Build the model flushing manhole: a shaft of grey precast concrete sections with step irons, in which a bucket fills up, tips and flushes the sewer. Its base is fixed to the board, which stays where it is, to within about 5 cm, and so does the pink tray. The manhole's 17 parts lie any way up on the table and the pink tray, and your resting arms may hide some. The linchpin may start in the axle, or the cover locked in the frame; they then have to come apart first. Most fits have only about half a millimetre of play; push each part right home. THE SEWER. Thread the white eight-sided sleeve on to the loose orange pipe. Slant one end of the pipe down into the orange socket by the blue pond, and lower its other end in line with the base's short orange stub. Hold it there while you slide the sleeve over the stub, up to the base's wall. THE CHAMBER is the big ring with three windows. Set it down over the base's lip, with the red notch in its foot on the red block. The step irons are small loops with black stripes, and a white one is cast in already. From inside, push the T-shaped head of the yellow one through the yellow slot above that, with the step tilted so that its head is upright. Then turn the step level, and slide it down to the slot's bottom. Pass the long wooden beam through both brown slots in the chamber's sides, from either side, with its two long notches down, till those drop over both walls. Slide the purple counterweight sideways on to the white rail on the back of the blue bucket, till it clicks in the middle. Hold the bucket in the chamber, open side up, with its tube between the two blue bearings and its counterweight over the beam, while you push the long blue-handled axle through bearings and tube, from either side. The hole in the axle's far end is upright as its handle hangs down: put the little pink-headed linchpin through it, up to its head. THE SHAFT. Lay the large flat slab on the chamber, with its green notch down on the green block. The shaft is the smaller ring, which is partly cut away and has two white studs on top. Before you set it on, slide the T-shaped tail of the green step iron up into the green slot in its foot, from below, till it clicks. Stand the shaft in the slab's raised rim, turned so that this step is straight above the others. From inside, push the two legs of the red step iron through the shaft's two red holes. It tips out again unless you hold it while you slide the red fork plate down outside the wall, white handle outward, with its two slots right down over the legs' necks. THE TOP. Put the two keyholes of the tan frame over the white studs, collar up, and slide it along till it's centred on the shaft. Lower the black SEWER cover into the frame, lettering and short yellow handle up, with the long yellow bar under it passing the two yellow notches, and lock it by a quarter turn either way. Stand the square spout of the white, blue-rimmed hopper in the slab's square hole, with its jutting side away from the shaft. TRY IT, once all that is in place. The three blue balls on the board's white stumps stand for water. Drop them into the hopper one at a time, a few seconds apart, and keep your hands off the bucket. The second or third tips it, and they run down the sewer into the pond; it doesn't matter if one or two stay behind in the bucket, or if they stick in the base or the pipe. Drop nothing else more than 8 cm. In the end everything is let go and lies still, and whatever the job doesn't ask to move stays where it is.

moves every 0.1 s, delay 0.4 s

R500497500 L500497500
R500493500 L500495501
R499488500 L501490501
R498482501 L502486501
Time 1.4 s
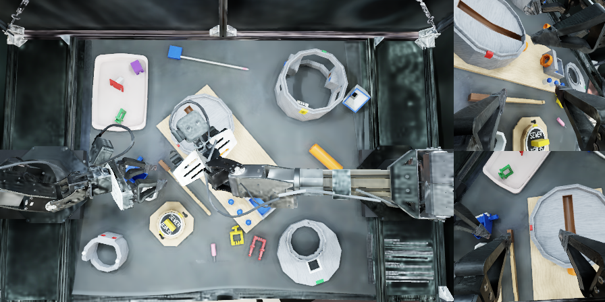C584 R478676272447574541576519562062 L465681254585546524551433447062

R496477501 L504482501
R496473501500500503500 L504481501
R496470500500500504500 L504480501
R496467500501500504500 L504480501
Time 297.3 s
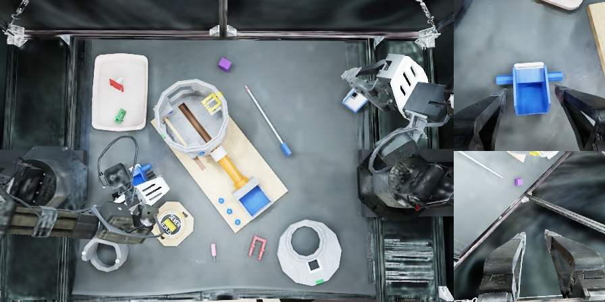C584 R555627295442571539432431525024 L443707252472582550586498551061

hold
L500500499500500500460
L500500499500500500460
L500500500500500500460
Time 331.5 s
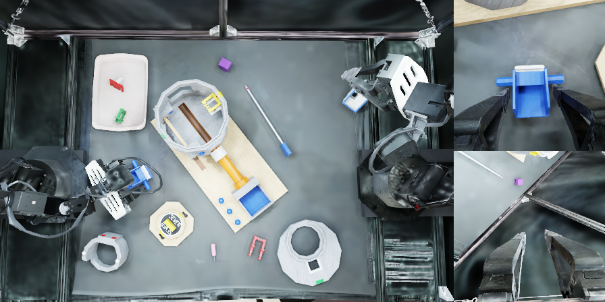C584 R555627295442571539432431525024 L443707252548582530553500415054

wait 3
L499497499
L497495498
L494486494
L490479491
L493469494501499500507
L497462498501497501507
L497456501499496508500
L495454500496497514500
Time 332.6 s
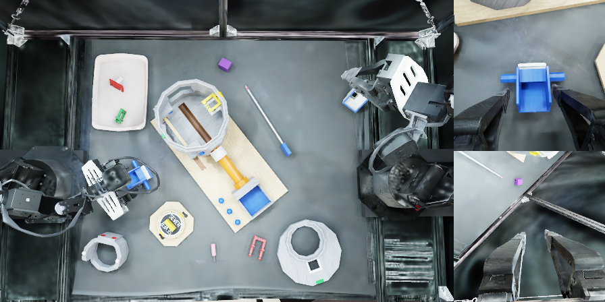C584 R555627295442571539432431525024 L440703252548582531553502415054

L497478499489497521500
L501501496484497526500
L510515496479498523500
L517518495476499517500
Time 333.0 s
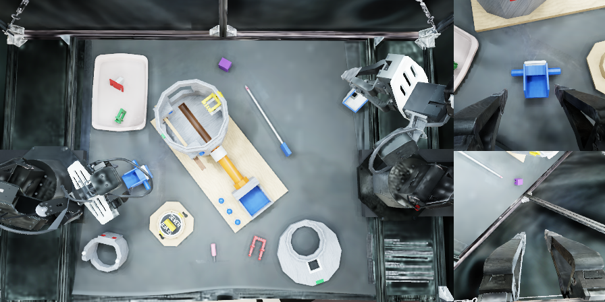C584 R555627295442571539432431525024 L437689253535588532553509416061

L518518497482498508500
L516518498489497502500
L512510497495500499500
L509502497
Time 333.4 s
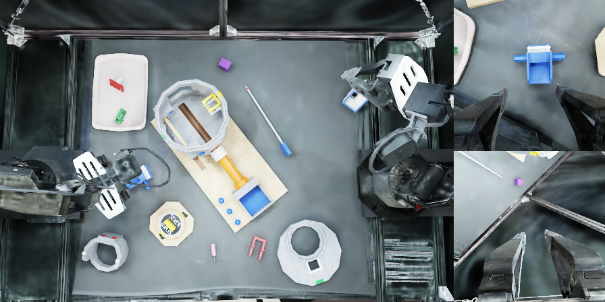C584 R555627295442571539432431525024 L437694252509599513551506414061

L507498498
L508496499
L507497499
L507496499
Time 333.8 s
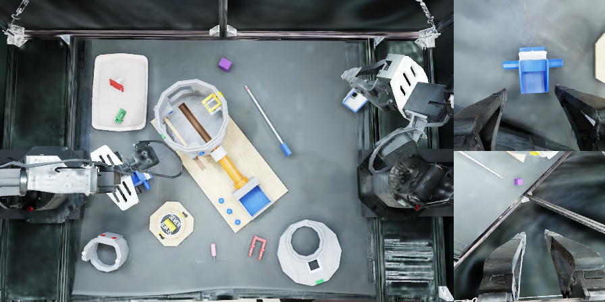C584 R555627295442571539432431525024 L439699252505600504552501415061

L505497500
L503498500
L502499500
hold
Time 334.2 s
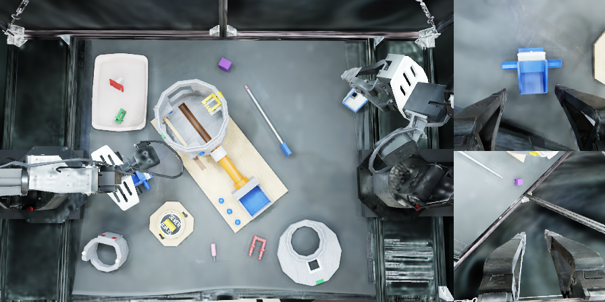C584 R555627295442571539432431525024 L440699252506600504552500415061

hold
hold
hold
L501505500
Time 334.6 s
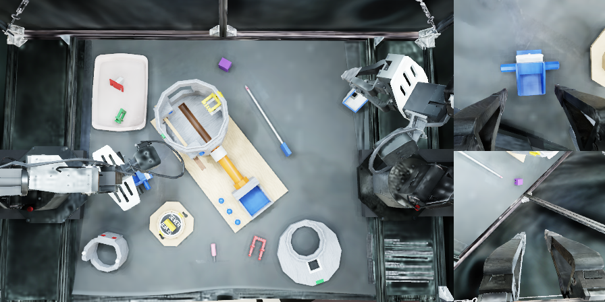C584 R555627295442571539432431525024 L441698252507600504552499415061

L501511499
L499516500
L497518500
L495517500
L495515500
L494511500
L494510500
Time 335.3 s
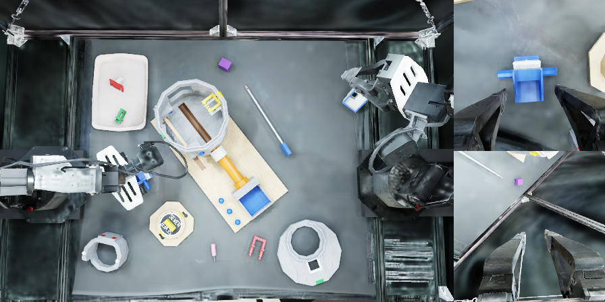C584 R555627295442571539432431525024 L443701252509600503552498414061

L494511500
L494512501
L494512501
L494509500
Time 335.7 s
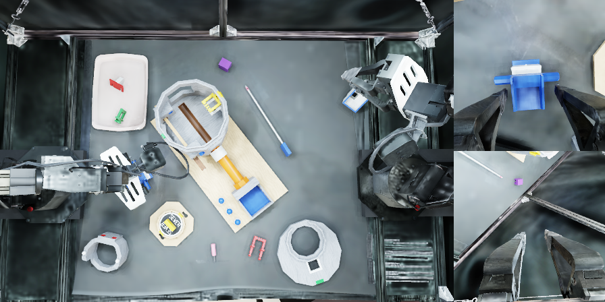C584 R555627295442571539432431525024 L443704252509600503551498414061

L494506500
L493505500
L492505500
L493504500
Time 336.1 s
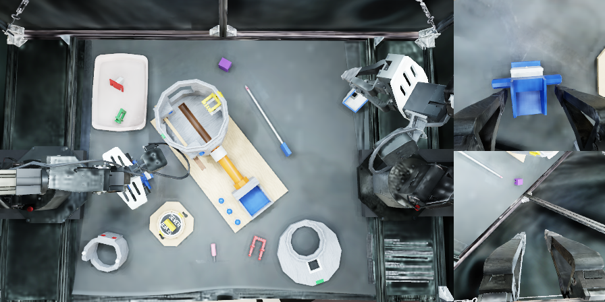C584 R555627295442571539432431525024 L444707252509600503551498414061

L495503500
L497502500
L498501500
hold
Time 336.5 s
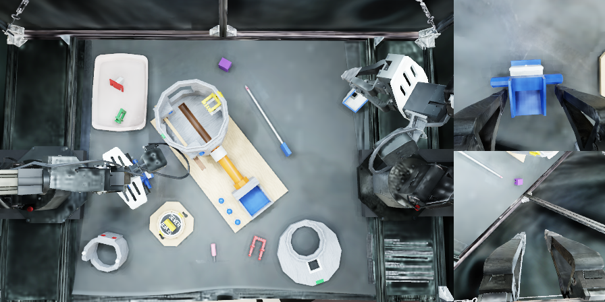C584 R555627295442571539432431525024 L443708252508600503551499414061

hold
hold
hold
L499500500500499500460
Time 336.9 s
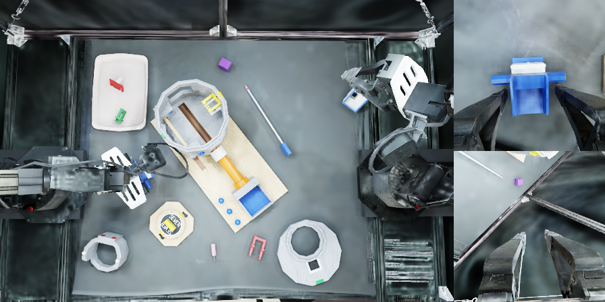C584 R555627295442571539432431525024 L442708252507600504552499414061

L500500500500499500460
L500500500500500500460
L500500500500500500461
L500500500500500500461
L500500500500500500461
hold
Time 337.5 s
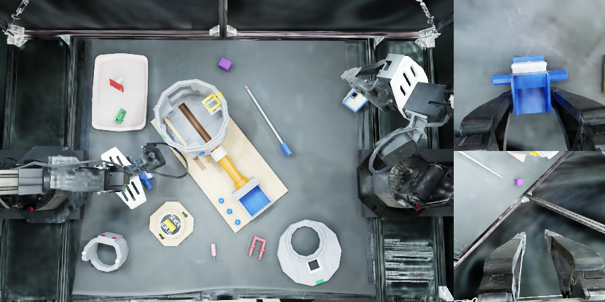C584 R555627295442571539432431525024 L442708252507600504552499415039

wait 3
L500497500
L500494500
L497482498499503501490
L495471497499506501490
L484467490495519504490
L473468484491532506490
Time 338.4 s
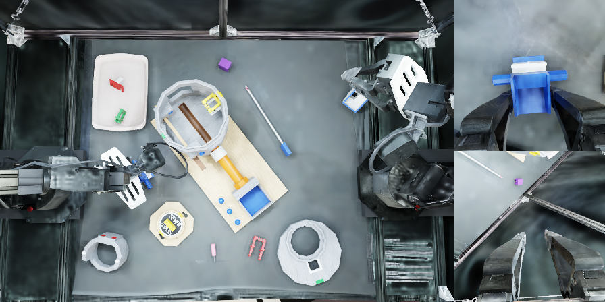C584 R555627295442571539432431525024 L441708252506600504552500415039

L495488495496534500490
L520508510502532491490
L526520513504521490490
L519523511503511493490
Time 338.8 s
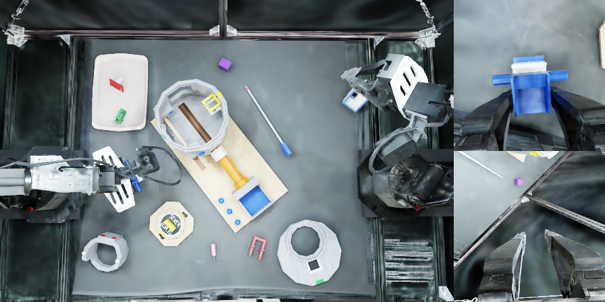C584 R555627295442571539432431525024 L434699249499600498532498405039

L510514506502505496490
L505506503
L502502501
hold
